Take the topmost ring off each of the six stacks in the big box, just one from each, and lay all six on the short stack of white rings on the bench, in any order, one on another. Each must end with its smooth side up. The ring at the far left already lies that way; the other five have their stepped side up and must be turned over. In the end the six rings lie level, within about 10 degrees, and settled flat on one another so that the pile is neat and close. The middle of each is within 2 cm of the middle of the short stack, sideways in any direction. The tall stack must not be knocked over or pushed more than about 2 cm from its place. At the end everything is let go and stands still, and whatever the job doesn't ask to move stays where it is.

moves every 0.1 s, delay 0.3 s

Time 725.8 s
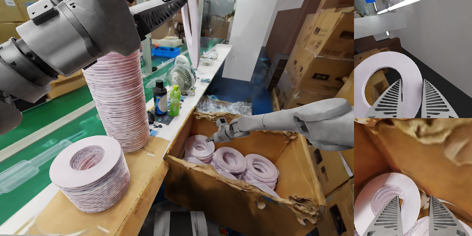C536 R564675425487582556598502519075e593558309 L504486332577459549490417446052e377518230 E500536

L501499498501501501490e500500500
L503498492504502502490e500500499
L508497483507503504490e500500498
L512498473510504506490e500500496
L516501465513506508490e501500494
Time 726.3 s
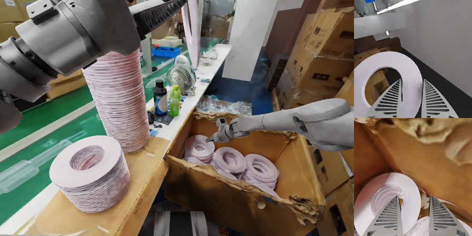C536 R563675425487582556598502518075e593558309 L504485332578459548490417445052e377518230 E500536

L519506459516508510490e501500494
L519515456517508513490e501500493
L519525454517508516490e501500490
L517536455517509518490e501500490
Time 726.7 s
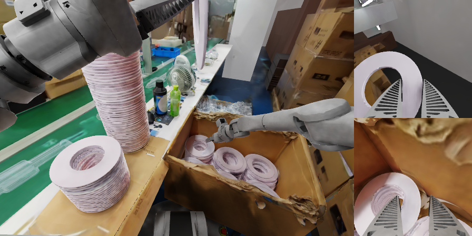C536 R563675425487582556598502518075e593558309 L509485320584460536494427432052e377518228 E500536

L514548457517509520490e501500491
L508560463516509523490e502500490
L501570470514508525490e502499489
L491578480512506526490e502500488
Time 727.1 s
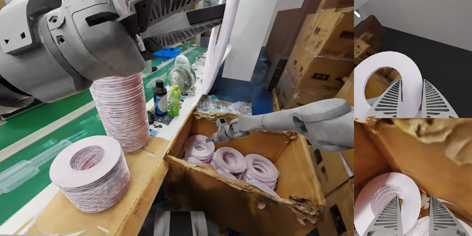C536 R563675425487582556598502519075e593558309 L517497301595474516499446416052e378518224 E500536

L480582489510504527490e503500487
L469583499509502528490e503500487
L459582507507499529490e503500488
L449577513504497528490e503500488
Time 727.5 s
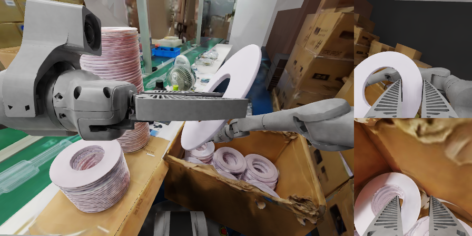C536 R563675425487582556598502519075e593558309 L516527289600509503506467406052e378518220 E500536

L440569518503495527490e503500489
L434560521502493526490e503500489
L431550522500491524490e503500489
L430541521500489522490e503500490
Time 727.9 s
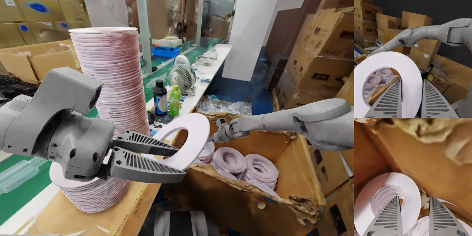C536 R563675425487582556598502519075e593558309 L498560293588548507517482403052e380518215 E500536

L431532519500488519490e504501489
L436523516499488516490e503501491
L442516514499489514490e503500493
L450511511500490512490e502500494
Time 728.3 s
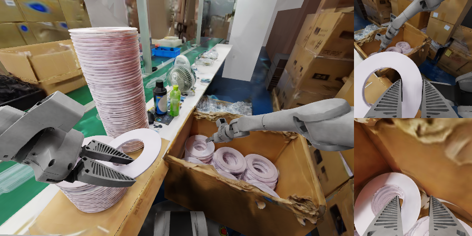C536 R563675425487582556598502519075e593558309 L470579302565574519534494406052e381517211 E500536

L459507508500491509490e502501494
L470504505499493506490e502501496
L482502503500496503490e501500498
L492501501e501500498
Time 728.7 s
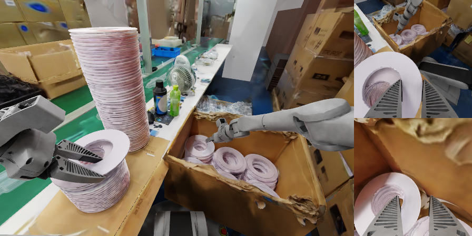C536 R563675425487582556598502519075e593558309 L448585308546584527547502412051e382518208 E500536

L497500500
hold
hold
hold
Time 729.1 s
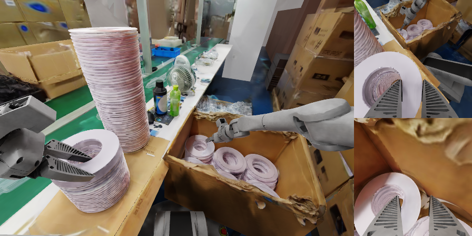C536 R563675425487582556598502519075e593558309 L442586309542586529552504414051e382518207 E500536

R500502500 L499501501
R499503500 L499502501
R499504499 L500503501
R498504500 L499503501e501487501
R499504500501500499500 L499503501e501485500
R498504500 L500505499
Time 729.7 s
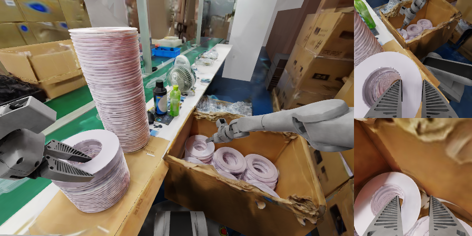C536 R563676425487582556598502518075e592559309 L442587309542586529551504414051e383517207 E500536

R499504500 L500504500499500500490
R500504501 L500503501
R500504501 L500503501
R499504500501500500500 L499503502
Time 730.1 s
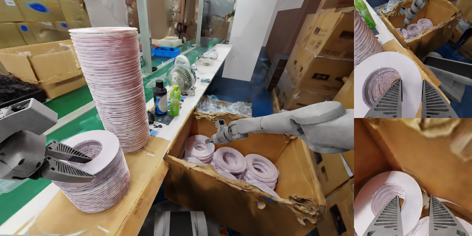C536 R562678425488582556598502518075e591560309 L441588309541586529551504414051e383514206 E500536

R499504500 L499503502e500494502
R499504500 L499503502e500494502
R499504501 L500503500
R499503501 L500503500
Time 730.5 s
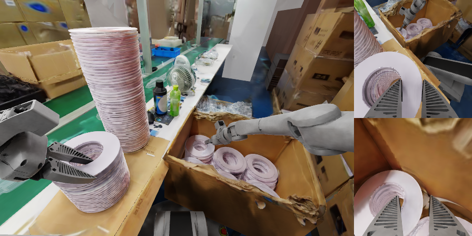C536 R562680425488581557598502518075e590561308 L442589310541587528551504414051e383514207 E500536

R499503501501499500500 L500503500
R499503502 L500503500
R500504501 L500503501
R500503501 L499502501
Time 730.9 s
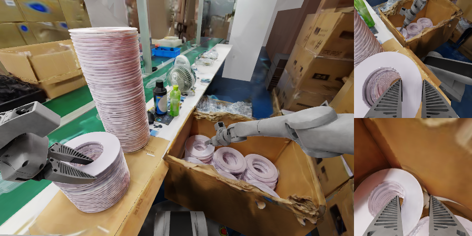C536 R562681425488581557598502518075e589563308 L442590310541587528551504414051e383513207 E500536

R500503501 L499502501
R500504501 L500503501
R500504501 L499503501
R499503501 L499502501
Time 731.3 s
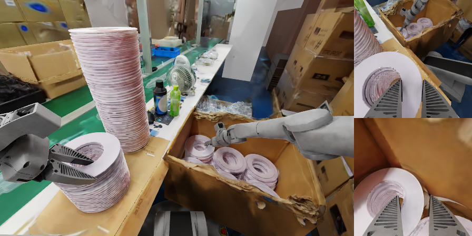C536 R562683425488581557598502518075e588564308 L442590310541586528551504414051e383513207 E500536

R499502500 L500503500
L500504500
R500500501501500499465 L499502501500500501516
R500500501501500499465 L499501500499500501516
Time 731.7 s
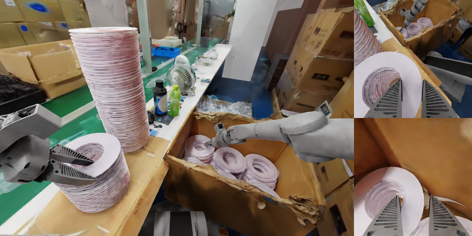C536 R562684425488581558598502518075e586566307 L442591310541586528551504414051e383513207 E500536

R501500501500500499484 L499501500499499501512
R504500500500500499490
R503500500500500499490
R503500500500500499490
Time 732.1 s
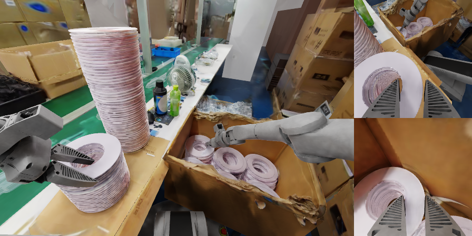C536 R561684425487581558598502519051e586566307 L442592310541587528551504414064e383513207 E500536

R503500500
R503500500
R503500501
R503500501
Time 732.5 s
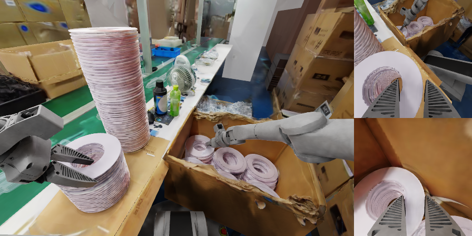C536 R561684425487581558598502519051e586566307 L441592310540587528552504414065e383513208 E500536

R503500500
R503500500
R503500500
R503494498 L500497500
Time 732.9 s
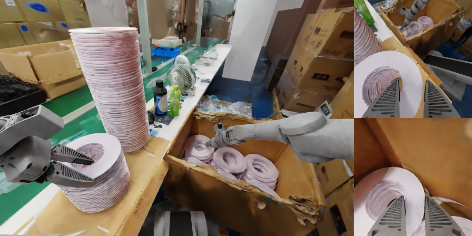C536 R561684425488581558598502519051e586566307 L441592310540587528552504414065e383513208 E500536

R503487496 L500493500
R506471492499500501490 L500485500
R507459489499501503490 L500479500501500499500
R509452481496502509490 L501475502503499498500
R507452473492503514490 L500472504505497497500
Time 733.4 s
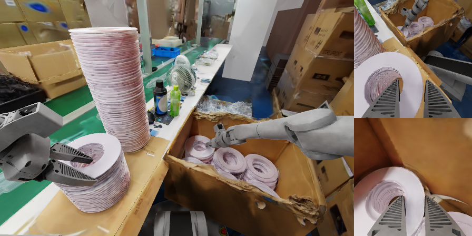C536 R561682422487581557598503519051e591562307 L441589310540587529552504414065e383513207 E500536

R505451471492502515490 L498471507507496496500
R501449471493501514490 L497470509509496495500e512506476
R499450469494501511490 L498469510510496495500e513507476
R497451468495500508490 L496469511510496495500
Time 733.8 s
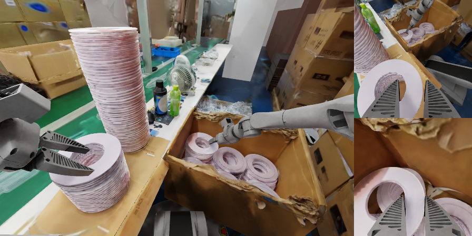C536 R562666411476583550597518516051e608548303 L442579311542584534554507416065e384514204 E500536

R493453468495498506490 L496469510510497496500
R490454468495497505490 L496468509509497497500
R484455470496496504490 L496468507508497497500
R479456472496495503490 L495469506507497497500
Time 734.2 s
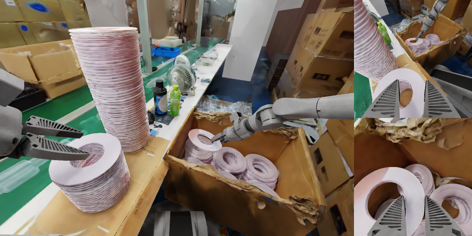C536 R559649397463583541593534513051e620538294 L441567315545576547559514420065e388517196 E500536

R473458474496494501490 L494469505507497497500
R469458477498492500490 L495469505507498497500
R465459478499490499490 L494470504507498497500
R464461478499490497490 L494469503507498497500
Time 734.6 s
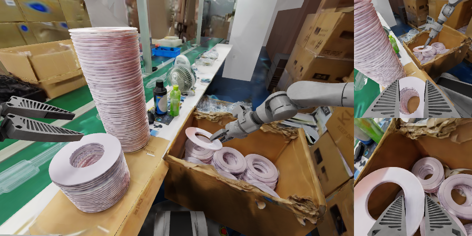C536 R551633383456584532590541516051e624531289 L440554318546568557562520425065e391522193 E500536

R462461479500488496490 L494469503507498496500e507504492
R462461480501487495490 L494469503507498496500e506504492
R463461480502487495490 L492469503508498497500
R463461479503486495490 L493468502508498498500
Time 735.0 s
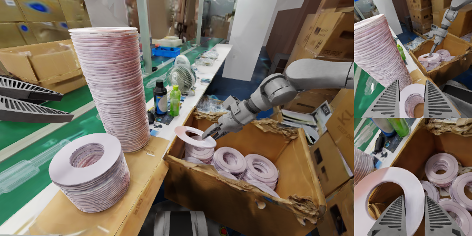C536 R537618373454586523588540526051e623524291 L438542319547561564566525429065e392525191 E500536

R463462478505485495490 L493467501508498498500
R464462478506485494490 L492469501507498498500
R464462477506484495490 L491469500507498497500
R464462477507484496490 L492469499507499497500
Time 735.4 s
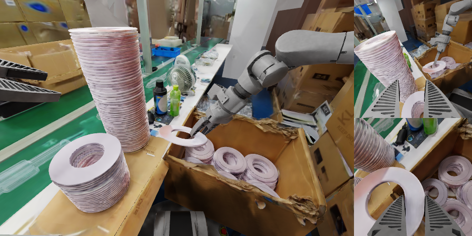C536 R521604363456588516584534542051e618515298 L435530320547552571569529433065e394526188 E500536

R465464475508484496490 L491468499507499498500
R466464475510484496490 L493468498507499498500
R466463474510484498490 L494468497506499498500
R466463474511484499490 L492468498507499498500
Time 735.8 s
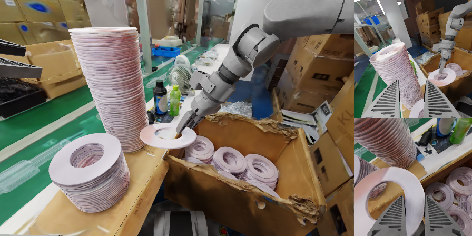C536 R506590354458590514574526562051e610504304 L431517320547543577572533438065e394528188 E500536

R466464475511485499490 L491470498506499498500
R466464476512485499490 L491469497507499498500
R470469478511487500490 L493473497506499498500
R476474481509489501490 L494476497505499499500
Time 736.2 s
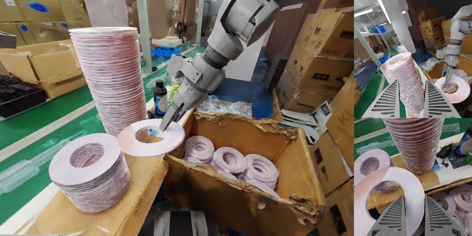C536 R492575343457589517559514579051e604494306 L428505319547535581574536443065e394529188 E500536

R483481488507492501490 L496484498503500499500
R488486493506494500490 L497490499502500499500
R494492498504497500490 L499494499
R498496501 L500497499
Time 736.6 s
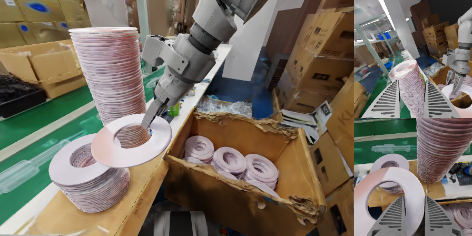C536 R481564334453586519545504589051e598487306 L426495318546528584575538446065e394529188 E500536

R499497502
R499496503
R499496503
R500496503
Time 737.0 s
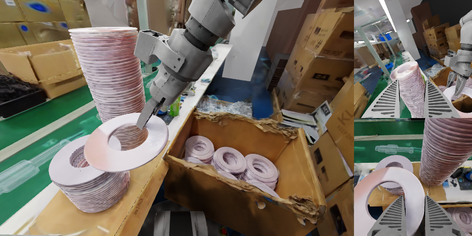C536 R479563332453586520542502591051e597485306 L425493318546526585575539447065e394529189 E500536

R500496503
R499497503
R495498501e496497500
R483501497499501501490e487492502
R469506493497502501490e474485505
R458511492496503501490e462480505
R452517492496504500490e452478504
R450523497498506500490e446478501
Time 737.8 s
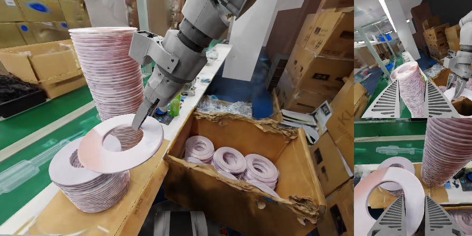C536 R474564331452586519543504590051e593483307 L425493318546526585575539447065e394529189 E500536

R453527504500507500490e443479497
R459529511502508499490e443482493
R466528517505509499490e446486490
R474524520506508499490e454491489
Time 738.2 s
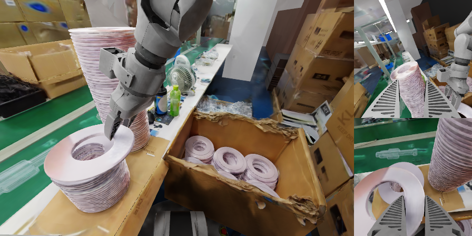C536 R455572329453586517550510586051e575476308 L425493318546526585575539447065e394529189 E500536

R482518519506506499490e464494490
R489510514504503499490e477497493
R496503506e490498496
R499499503
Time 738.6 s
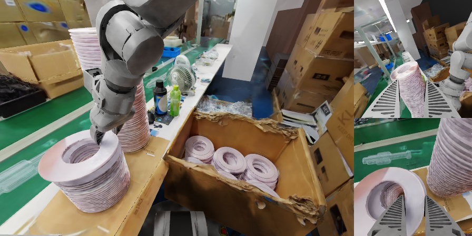C536 R443583336456586527560506579050e556471306 L425493318546526585575539447065e394529189 E500536

R500498502
R500498502
R500498502
R500498502
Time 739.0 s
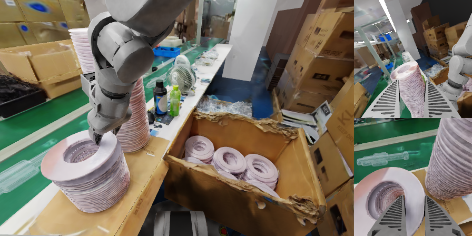C536 R441585338457586529562504579050e551471304 L425493318546526585575539447065e394529189 E500536

R500499502
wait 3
R500501500501500501490
R501503501
R502505501501500502490e511512512
R501505501502499502490e514516515
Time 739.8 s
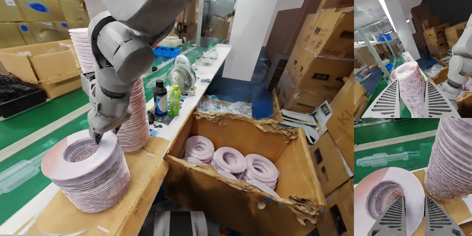C536 R441585339457585530562504578050e551471305 L425493318546526585575539447065e394529189 E500536

R501506498501500503490
R500505498
R500506499
R501507501e506514510
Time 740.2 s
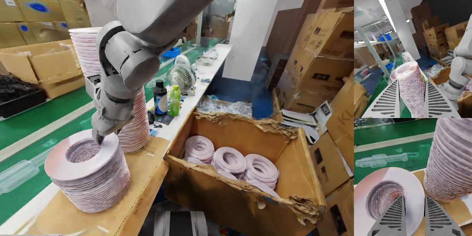C536 R442587339455584532562504578050e554474308 L425493318546526585575539447065e394529189 E500536

R502505501e507515511
R500504497
R500504497
R499504498
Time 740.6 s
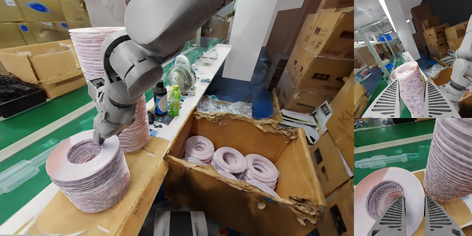C536 R442588340454583533562504578050e556477310 L425493318546526585575539447065e394529189 E500536

R499504499e504511507
R500502499501499500516e505512508
R501502498500499500516
R500501498500499500512
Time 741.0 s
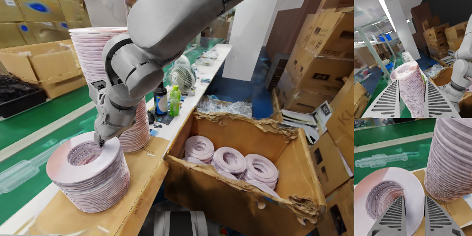C536 R442590339454583532562504578050e557479312 L425493318546526585575539447065e394529189 E500536

R499500498
R499500498
R499500498
R499500498
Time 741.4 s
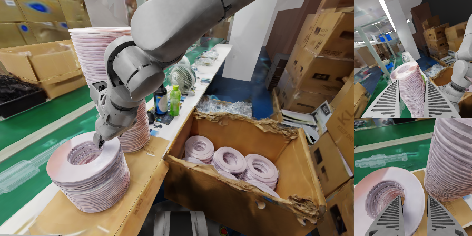C536 R442590340454583532562504578065e558482313 L425493318546526585575539447065e394529189 E500536

hold
hold
hold
hold
R500490499
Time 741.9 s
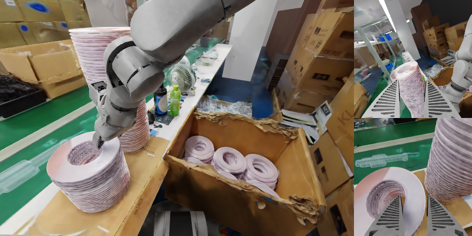C536 R442590339453582532562504579065e558481313 L425493318546526585575539447065e394529189 E500536

R500480499
R495469490503496501500
R489462481506492502500
R507462487508492500500e517482488
R526464498508495498500e529481486
R539466501506498497500
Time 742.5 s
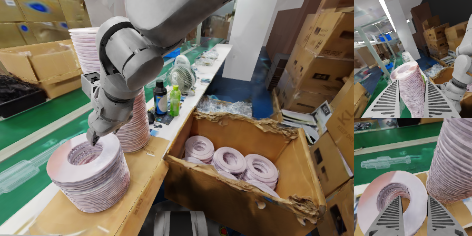C536 R440582335451581532558503581065e560478311 L425493318546526585575539447065e394529189 E500536

R542464499504499498500
R536467498
R528471496502499500500
R518480496
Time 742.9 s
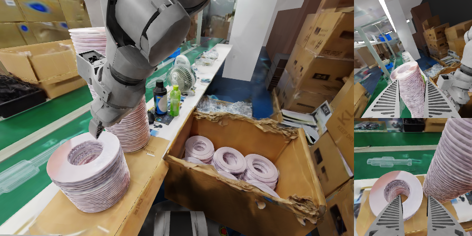C536 R451568332451580536552494585065e570470305 L425493318546526585575539447065e394529189 E500536

R512486497
R505493498
R501497498
R500499498
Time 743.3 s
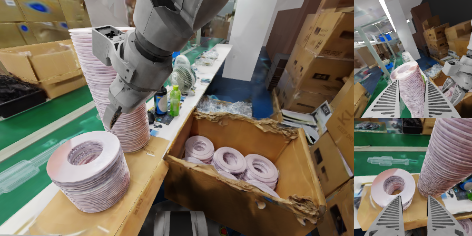C536 R461559331452579537551491586065e582466299 L425493318546526585575539447065e394529189 E500536

R499499498
R499499498
R499499498
R499499498
R499499498
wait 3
